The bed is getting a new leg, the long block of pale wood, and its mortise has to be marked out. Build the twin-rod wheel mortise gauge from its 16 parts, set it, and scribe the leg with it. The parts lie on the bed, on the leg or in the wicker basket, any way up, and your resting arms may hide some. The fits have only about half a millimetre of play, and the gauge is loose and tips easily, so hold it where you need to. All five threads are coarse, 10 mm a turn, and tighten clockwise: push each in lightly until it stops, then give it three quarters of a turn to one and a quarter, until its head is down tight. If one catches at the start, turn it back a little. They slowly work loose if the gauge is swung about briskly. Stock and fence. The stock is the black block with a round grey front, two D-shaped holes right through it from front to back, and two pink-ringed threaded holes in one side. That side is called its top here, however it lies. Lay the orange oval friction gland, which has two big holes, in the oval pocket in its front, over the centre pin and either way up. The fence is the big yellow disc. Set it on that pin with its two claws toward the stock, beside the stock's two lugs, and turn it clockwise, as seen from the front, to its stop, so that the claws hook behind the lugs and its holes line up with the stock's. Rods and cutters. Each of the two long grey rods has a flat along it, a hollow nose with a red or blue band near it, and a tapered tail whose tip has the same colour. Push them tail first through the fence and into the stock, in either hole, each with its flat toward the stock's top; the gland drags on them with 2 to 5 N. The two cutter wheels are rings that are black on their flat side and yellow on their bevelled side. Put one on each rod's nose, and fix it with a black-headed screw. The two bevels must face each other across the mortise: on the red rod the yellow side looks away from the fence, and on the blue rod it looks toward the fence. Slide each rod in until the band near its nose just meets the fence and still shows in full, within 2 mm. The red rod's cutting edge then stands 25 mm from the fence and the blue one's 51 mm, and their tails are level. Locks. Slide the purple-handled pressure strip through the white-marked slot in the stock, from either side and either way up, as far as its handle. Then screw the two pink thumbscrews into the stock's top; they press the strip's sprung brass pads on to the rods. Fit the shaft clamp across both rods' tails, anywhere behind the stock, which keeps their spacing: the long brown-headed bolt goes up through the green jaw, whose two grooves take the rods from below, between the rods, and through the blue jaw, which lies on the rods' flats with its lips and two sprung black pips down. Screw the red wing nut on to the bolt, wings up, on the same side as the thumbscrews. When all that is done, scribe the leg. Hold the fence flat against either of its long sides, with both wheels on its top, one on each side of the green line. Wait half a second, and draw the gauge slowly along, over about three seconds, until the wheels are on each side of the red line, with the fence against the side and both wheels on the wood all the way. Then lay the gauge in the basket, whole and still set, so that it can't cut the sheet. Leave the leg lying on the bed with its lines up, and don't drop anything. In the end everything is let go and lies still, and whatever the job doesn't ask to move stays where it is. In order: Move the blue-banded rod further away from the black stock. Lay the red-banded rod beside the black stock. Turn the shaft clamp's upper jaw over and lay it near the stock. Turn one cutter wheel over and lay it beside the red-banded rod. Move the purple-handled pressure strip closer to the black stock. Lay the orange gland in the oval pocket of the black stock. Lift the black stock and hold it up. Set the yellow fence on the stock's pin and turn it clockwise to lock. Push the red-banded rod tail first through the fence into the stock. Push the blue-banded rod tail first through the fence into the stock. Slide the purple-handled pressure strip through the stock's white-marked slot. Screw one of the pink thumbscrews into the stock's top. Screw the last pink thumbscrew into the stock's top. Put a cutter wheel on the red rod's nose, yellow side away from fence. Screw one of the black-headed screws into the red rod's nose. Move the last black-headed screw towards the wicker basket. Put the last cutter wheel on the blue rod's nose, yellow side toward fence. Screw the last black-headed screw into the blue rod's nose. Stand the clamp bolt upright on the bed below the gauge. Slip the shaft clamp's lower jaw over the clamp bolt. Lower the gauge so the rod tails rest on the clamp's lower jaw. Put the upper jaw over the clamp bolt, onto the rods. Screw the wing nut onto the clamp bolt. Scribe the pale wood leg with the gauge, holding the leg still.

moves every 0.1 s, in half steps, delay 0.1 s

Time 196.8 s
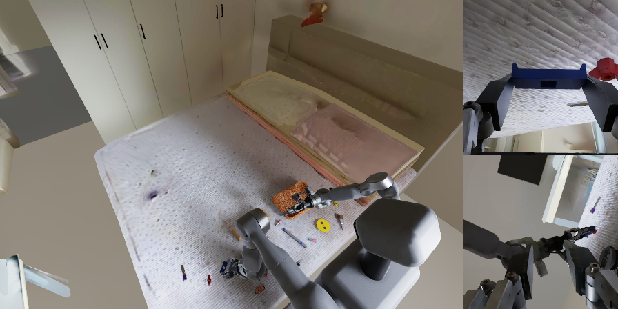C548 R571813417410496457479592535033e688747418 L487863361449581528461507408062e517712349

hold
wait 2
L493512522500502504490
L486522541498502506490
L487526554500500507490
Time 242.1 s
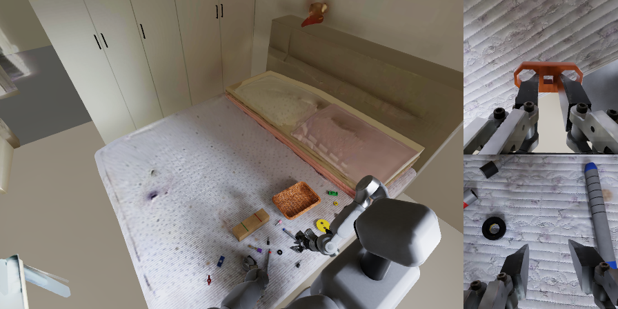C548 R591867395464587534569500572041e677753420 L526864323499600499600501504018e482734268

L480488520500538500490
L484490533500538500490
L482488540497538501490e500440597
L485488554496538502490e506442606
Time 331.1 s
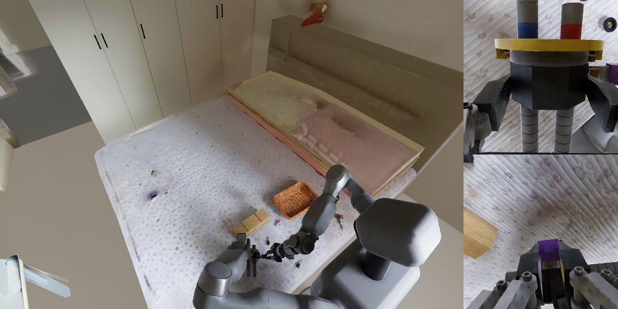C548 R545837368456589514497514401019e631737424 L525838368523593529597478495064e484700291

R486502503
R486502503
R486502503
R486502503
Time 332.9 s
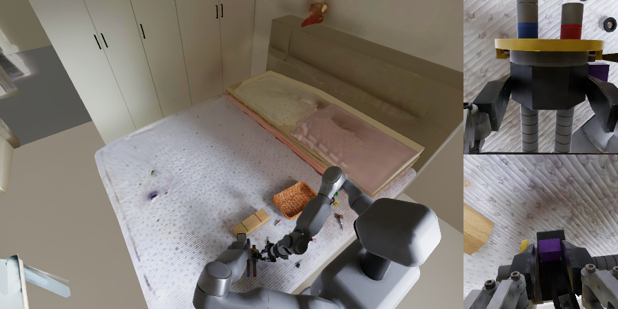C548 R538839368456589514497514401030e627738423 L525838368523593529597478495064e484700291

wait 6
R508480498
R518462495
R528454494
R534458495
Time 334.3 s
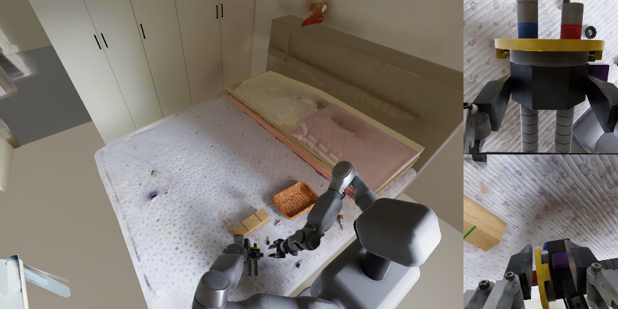C548 R550831371454587514496514401035e639734426 L527832368532588535595468493064e484700283

R559520516497502505500 L503456499516498479490
R561524512 L497462501513496482490
R562524513496504500500 L497464501513498482490
R562524518498504503500e588510496 L502456501516500479490e501526439
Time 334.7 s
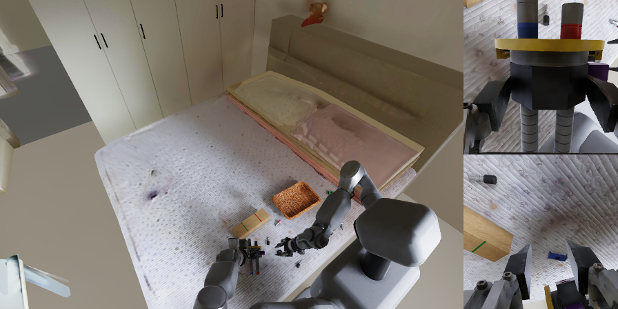C548 R559834374451586514494512401036e652734427 L528824368543579543589457490064e483701272

R561524515496504502500e581510495 L496464500511496483490e501526446
R565526510494502501500 L498462503512496481490
R566524518498502503500 L504452505517500477490
R563524516497504501500 L498462503513498482490
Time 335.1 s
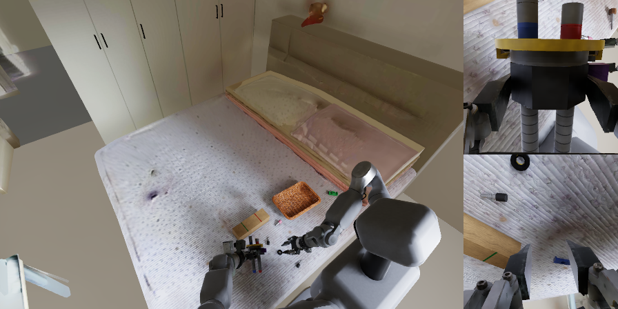C548 R570838378448584513493511401036e667735426 L530816367554567550582444486064e484705263

R562524513494504501500 L497464501513498482490
R564524519497504505500 L503454502517500477490
R561524520 L499464502512498481490
R561524515496504500500e576496470 L498462503512498481490e502524475
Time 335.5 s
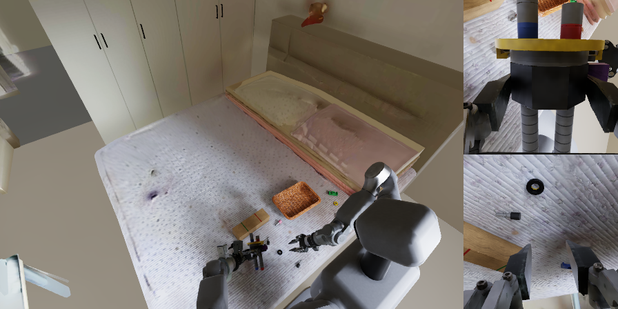C548 R582842383445583513491510401036e683733423 L531807367563553556573435480064e484709257

R564524519495504504500e588492461 L502452501515500476490e502528475
R562524522498506503500 L499462502512498481490
R563526521497506501500 L499464502512498481490
R565526520496504502500 L502452501515500476490
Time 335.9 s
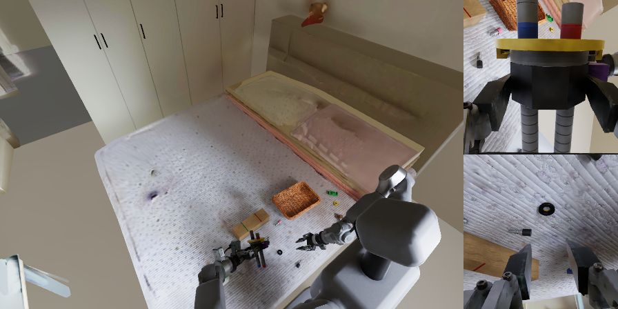C548 R592846386443581512489507401036e698730416 L532799367570538560563427473064e485712254

R559524523 L499462502512500481490
R558522525499506502500 L499464502512500481490
R559520526498504506500 L503454499515500476490
R559522523 L501464498512500481490e499520497
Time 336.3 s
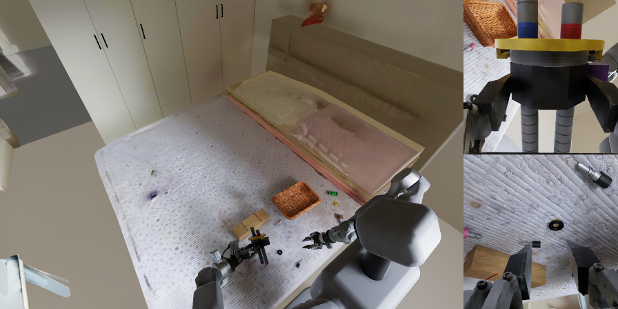C548 R603850390441580512488506401036e709727409 L533789367575520563550421466064e484715254

R561524524499506502500 L503464499512502481490e498522499
R559522526498504506500 L502452501515502476490
R560524521 L501462503512500481490
R562524522499504502500 L503464499512500481490
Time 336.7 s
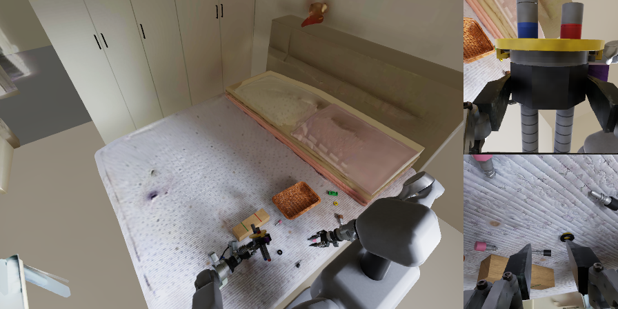C548 R615854395438578512486504401036e718725401 L533781367578503563538418457064e484718255

R562522522497504505500 L506454499515502476490
R562526522 L504464500510502480490
R560524521499504502500 L503462499510502480490e498524506
R555522518498504506500 L503456499514502478490e500528504
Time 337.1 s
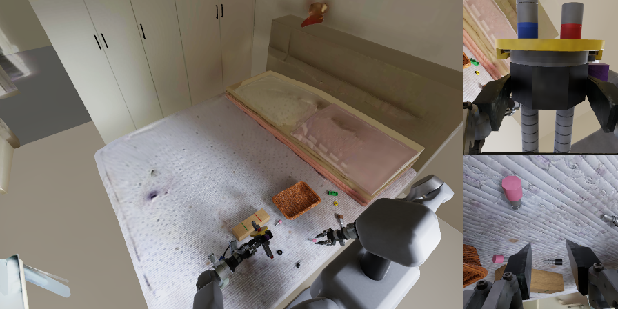C548 R625858399436576512484502401036e722723396 L535773367578486561525417450064e483721257

R557524519 L503462499513502480490
R544524513497502501500 L503468499511502483490
R532518513 L503466499511502483490
R528518508499502502500 L503470499510502485490
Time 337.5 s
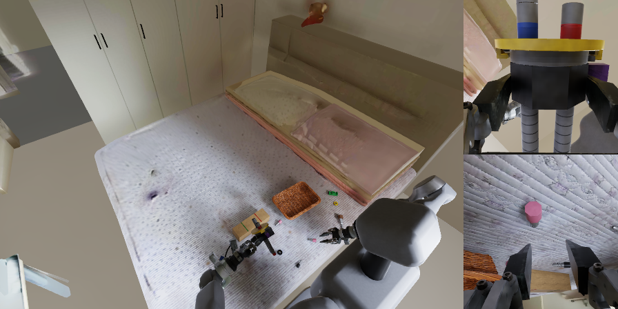C548 R634862403434574513482501402036e723723394 L535765366576470558512419442064e483725259

R520514506 L503478499507502488490e502526497
R518512502 L500484500505502492490e504526490
R506512502 L497490501
R500512500 L498496499
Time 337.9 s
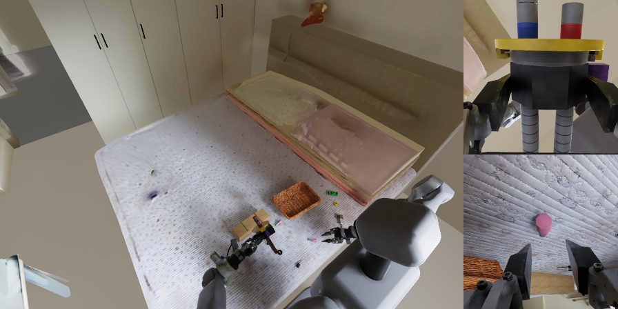C548 R638864405434574514481501402036e722723396 L536761367574462555505421439064e482729260

R497512498
R498512499
R498512499 Le504512486
R498510499 Le505514484
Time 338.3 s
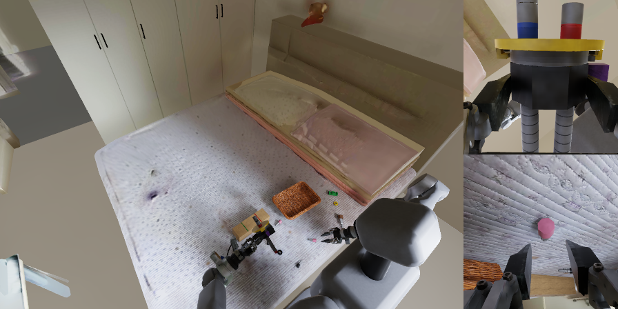C548 R637866406434574514481501402036e720725398 L536761366574461555505421438064e483729260

R499506497e501508498
R499504497e506506494
R502502497
R502502497
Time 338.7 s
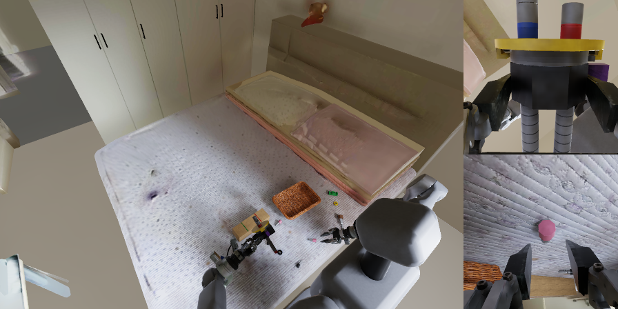C548 R637867406434574513481501402036e719726399 L536760366574461555505421438064e483730258

hold
hold
hold
hold
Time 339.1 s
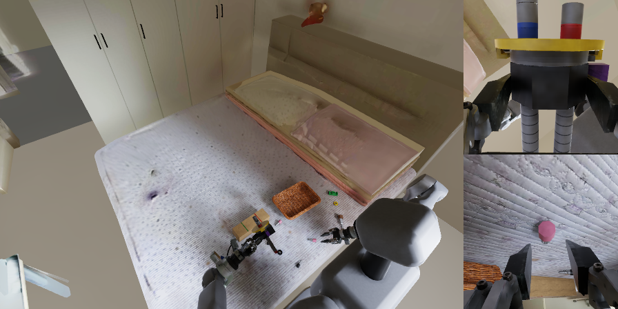C548 R637867406434574513481501402036e719726399 L536760366574461555505421438064e483731258

R489514502500504500500
R478526505500508500500
R479520499
R485518498499502502500
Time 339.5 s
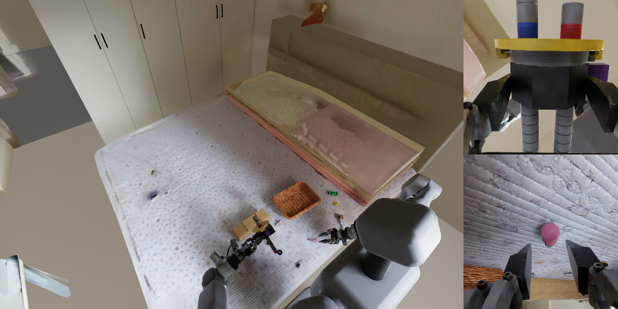C548 R635870407434574516477501403036e716729402 L536760366574461555505421438064e483731258

R486518503500506500500
R486520500
R487514499500504500500
R488510504
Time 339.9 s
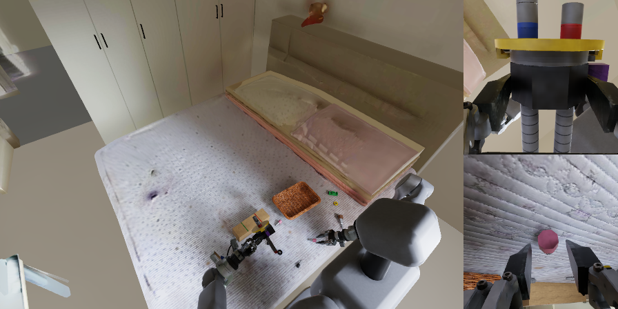C548 R632873407435574518474501403036e712732406 L536760366574461555505421438064e483731258

R487510501
R488510504e497512501
R488510504e498512499
R492510502
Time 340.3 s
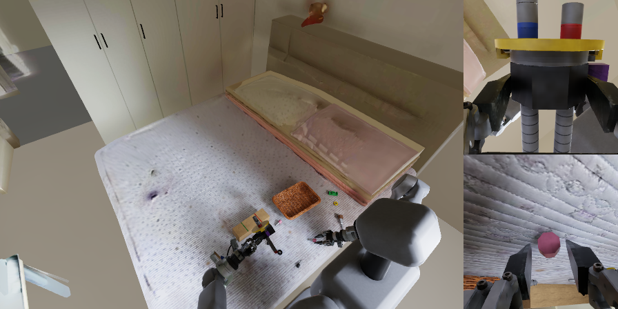C548 R630875407435574518473501404036e710735407 L536760366574461555505421438064e483731258

R496506502500500500469
R499502502500500500469
R499500502500500500478
R499500502500500500486
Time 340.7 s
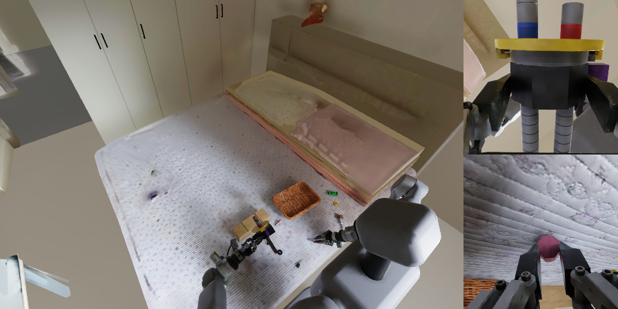C548 R629876407435574518474501404020e710736407 L536760366574461555505421438064e483731258

R499500502500500500486
R499500502500500500486
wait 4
R500482500
R500462500
R498444503
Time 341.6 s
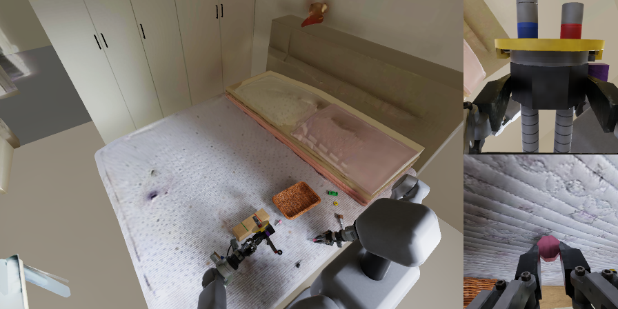C548 R630875407435574518474500403020e711734406 L536760366574461555505421438064e483731258

R494434506
R491412511501496510490
R487394513502490520490
R484388518505490522490
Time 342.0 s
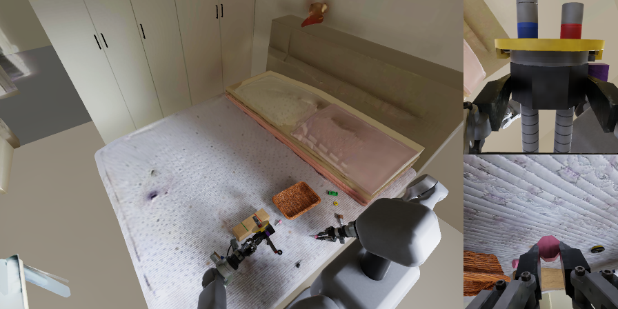C548 R629860407432572514478498403020e721725397 L536760366574461555505421438064e483731258

R477382514506488520490
R467380507506486520490
R462382507506484520490e528462444
R458384499507482519490e518466457
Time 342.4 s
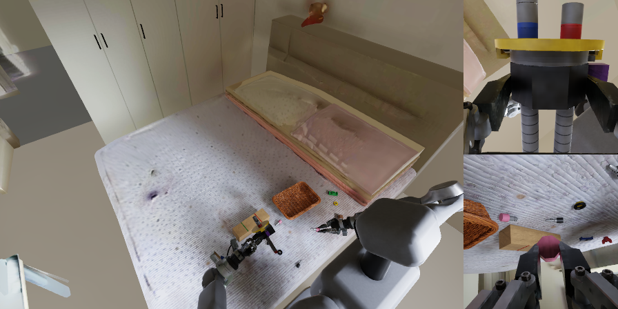C548 R624837408421561508489498401020e731717382 L536760366574461555505421438064e483731258

R456388491506480516490
R452390486508480514490
R447390490510480514490
R441392484510478514490
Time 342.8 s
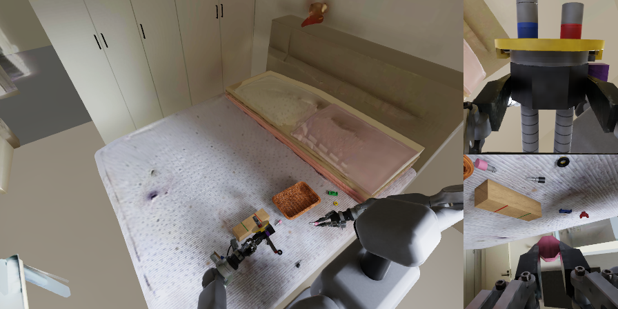C548 R615816405415552498504502400020e734712374 L536760366574461555505421438064e483731258

R438394482511478512490e503492492
R434396477512476510490e499496502
R434404470513476506490
R429406470513476506490
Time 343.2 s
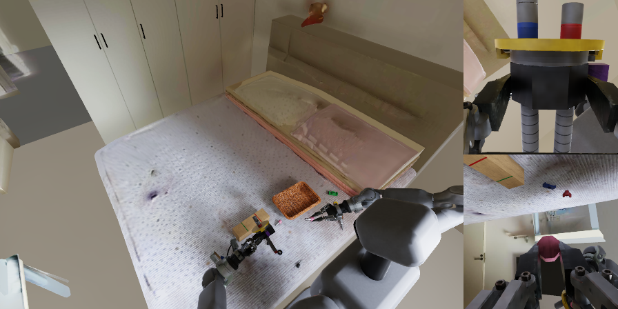C548 R603796401413547487519509402020e735712372 L536760366574461555505421438064e483731258

R424402466513476506490
R423406465517478503490
R420408461517478503490
R419412456516476501490
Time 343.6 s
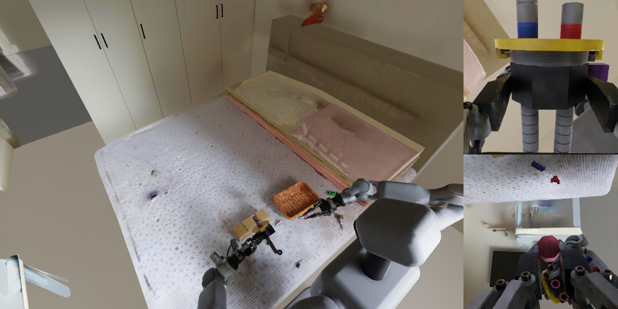C548 R588778394415548478534517408020e733716378 L536760366574461555505421438064e483731258

R416416457519478500490
R411418453519480500490
R412422449517480499490
R426440456514484500490
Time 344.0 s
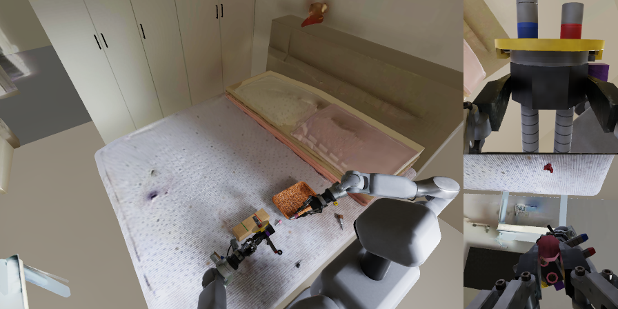C548 R572763386420553472547525415020e723723394 L536760366574461555505421438064e483731258

R444460469512488500490
R457474478509492501490e445520550
R466478483507494500490e451518540
R476486485
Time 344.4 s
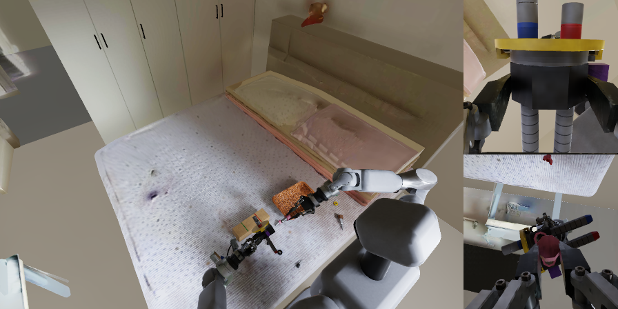C548 R561756380423556470553531421020e710726408 L536760366574461555505421438064e483731258

R480494487
R480498490
R485498490
R486500491
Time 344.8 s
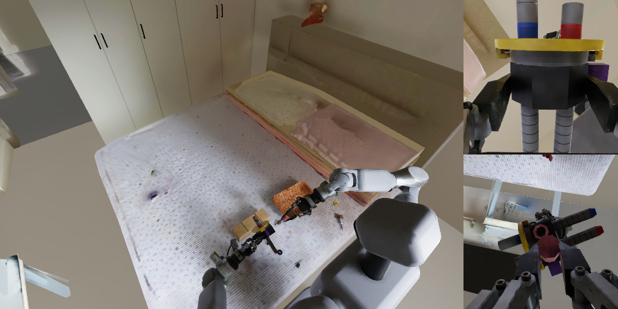C548 R557755377423556470554532422020e704728412 L536760366574461555505421438064e483731258

R487500494
R487500494
R487500494
R492500495e491488506
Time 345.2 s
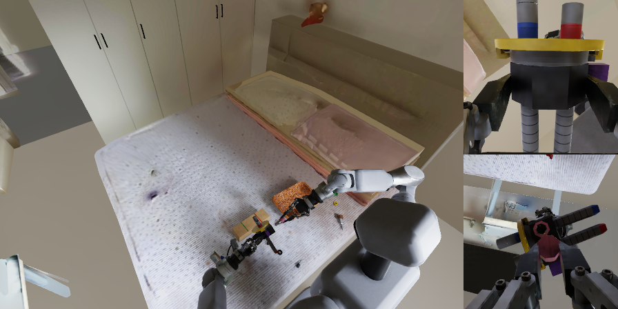C548 R554755376423556470554532422020e701728414 L536760366574461555505421438064e483731258

Re499488502
hold
hold
hold
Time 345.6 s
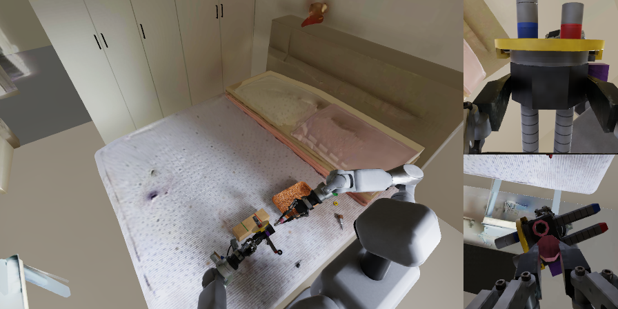C548 R554755376423556469554532422020e700727415 L536760366574461555505421438064e483731258

R497502498500502500490
R494504494499506502490
R495506490497506501490
R497510486498504499490
R495508490
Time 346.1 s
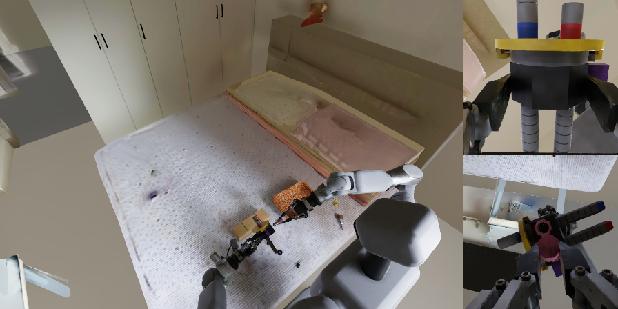C548 R552755375421555472550532420020e700727415 L536760366574461555505421438064e483731258

R495506490
R495504492e495484504
R496504495e496482502
R497502498
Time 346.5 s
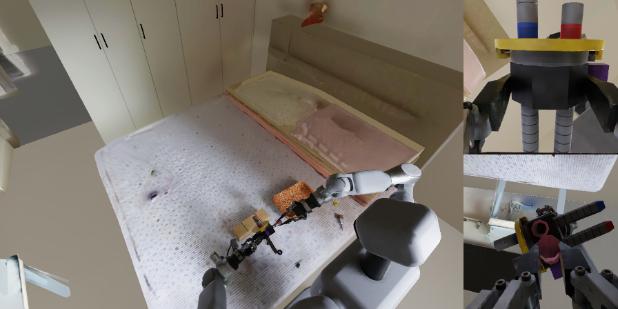C548 R551756374421555473550531419020e699726416 L536760366574461555505421438064e483731258

R496502495
R496502495
R496502495
R500500500
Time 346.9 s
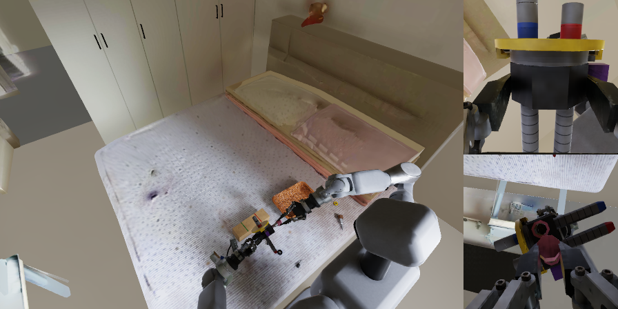C548 R551756374421556473550531419020e698725417 L535760366574461556505421438064e483731258

hold
hold
hold
hold
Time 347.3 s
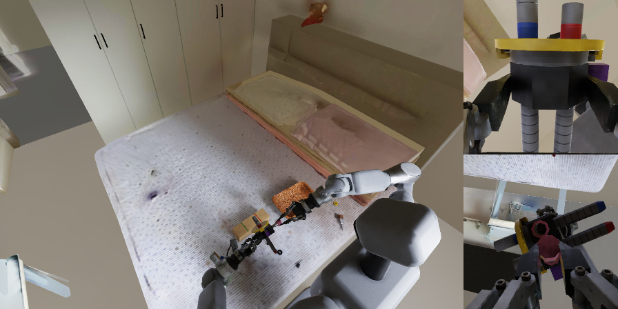C548 R551756374422556473550531419020e698725417 L535760366574461556505421438064e483731258

R499504502501502498490
R499508502
R500504500509506486490
R500502500515510476490
R498490496519508474490e439362518 L499492497
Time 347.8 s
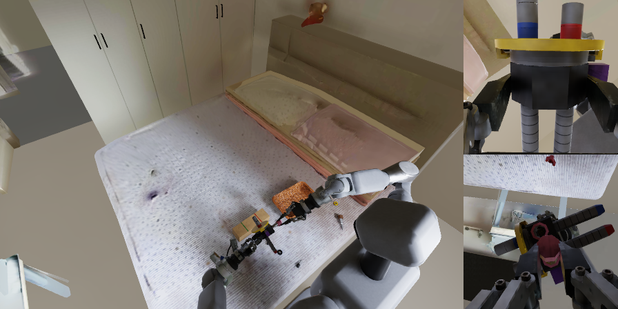C548 R551757374425562477549530418020e695722418 L535761367574462556506421439064e483731258

R498488496520508472490e443292490 L501492498
R500500500500500500490 L504496500
R500500500500500500490 L504496500
R507506497498504492490 L507500500
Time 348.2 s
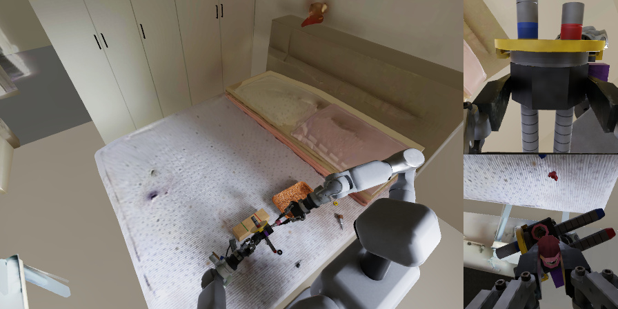C548 R550756374430569483549529418020e689702419 L535761366573461556505421439064e483731258

R498498496 L503494499
L503496499
Re494530510 L503496499
R503500499 L503496499
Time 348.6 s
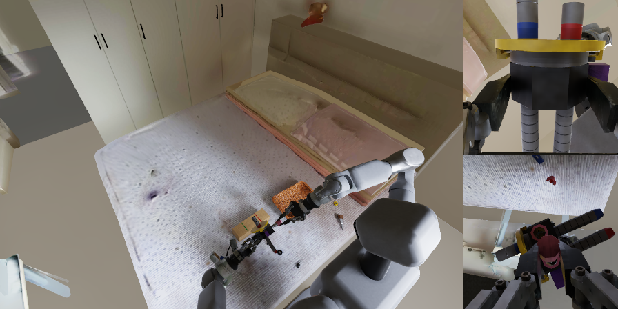C548 R551756374432571484549529418020e688701419 L535761366574462556505421439064e483731258

R506498499e513470487 L503496499
R508498503e518450478 L503496499
R510498506
R510500506
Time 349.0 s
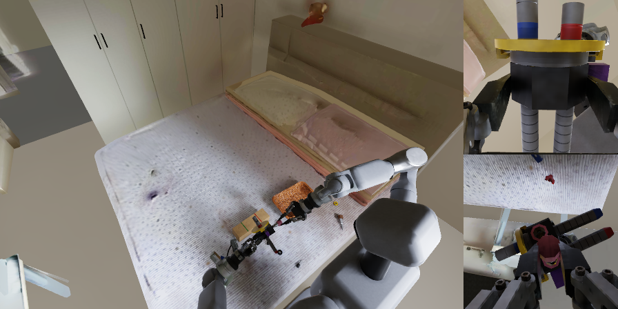C548 R552756374431571483550528418020e690699417 L536760366574461555504421438064e483731258

R510500506
R508500503e511478486
R503500502e507476488
R502502504
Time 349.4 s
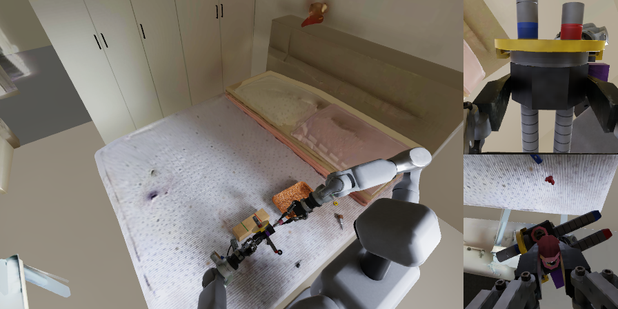C548 R553755374431571483549528418020e692697416 L536760366574461555505421438064e483731258

hold
hold
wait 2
R501500498495496508490
R503500499490492515490
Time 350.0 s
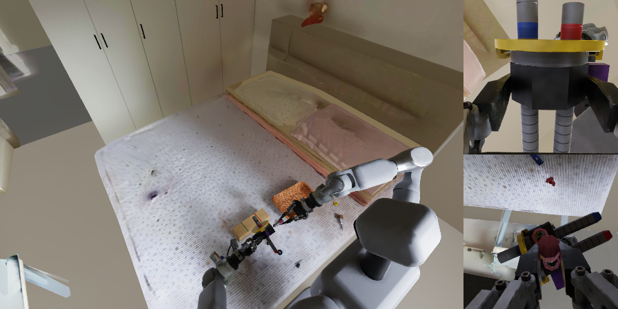C548 R553755374431570483550529418020e693697415 L536760366574461555505421438064e483731258

R508506503486492515490
R508506503485492516490
R501506503489498510490
R496510502
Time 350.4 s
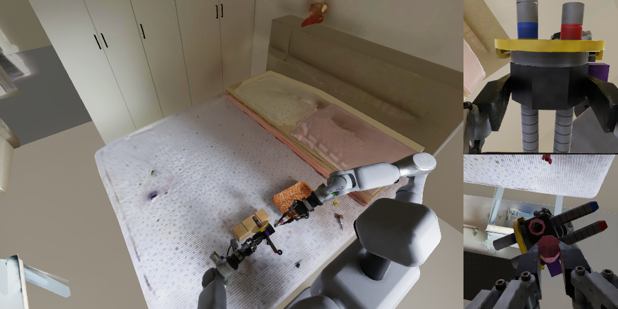C548 R553755374424559473552529419020e700704413 L536760366574461555505421438064e483731258

R496504500
Re498490499
Re498490499
hold
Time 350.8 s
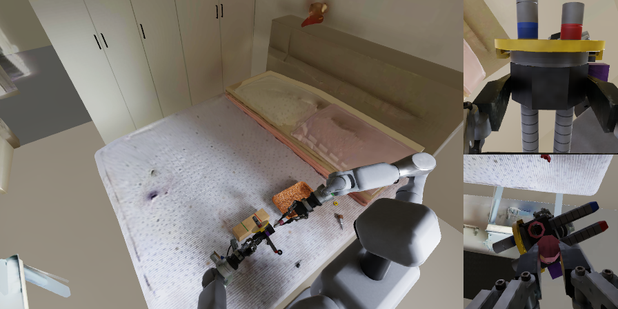C548 R553756374424559472551528419020e700704413 L536760366574461555505421438064e483731258

hold
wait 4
R497502498
R495502497
R493504496
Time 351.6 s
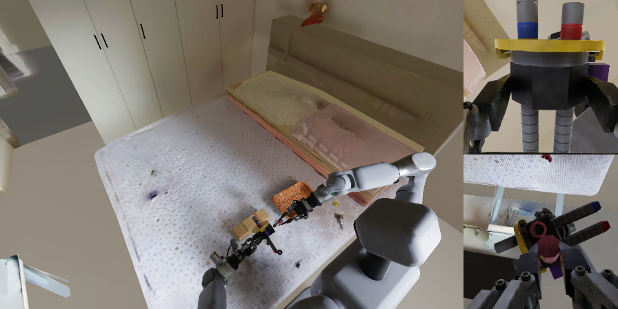C548 R553756374424559473551528419020e699703413 L536760366574461555505421438064e483731258

R493504496
R495502497
R495502497
R495502497
